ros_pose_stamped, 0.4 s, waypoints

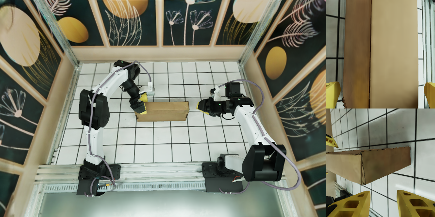R 269 -198 171, 33 66 -67, -1 -71 -70, 30. L 299 80 147, -38 -49 -78, -90 0 44, 92. Camera -165 5 951, 49 -2 -87, -2 -100 1
right_pose: {position: {x: 0.2687, y: -0.1975, z: 0.1706}, orientation: {x: -0.913, y: 0.069, z: -0.152, w: 0.374}}
right_gripper: {position: 0.0295}
left_pose: {position: {x: 0.2985, y: 0.0796, z: 0.1470}, orientation: {x: 0.707, y: -0.626, z: 0.020, w: 0.328}}
left_gripper: {position: 0.0920}

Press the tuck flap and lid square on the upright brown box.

right_pose: {position: {x: 0.2688, y: -0.1974, z: 0.1706}, orientation: {x: -0.912, y: 0.068, z: -0.153, w: 0.374}}
right_gripper: {position: 0.0298}
left_pose: {position: {x: 0.2974, y: 0.0795, z: 0.1489}, orientation: {x: 0.706, y: -0.625, z: 0.018, w: 0.333}}
left_gripper: {position: 0.0930}
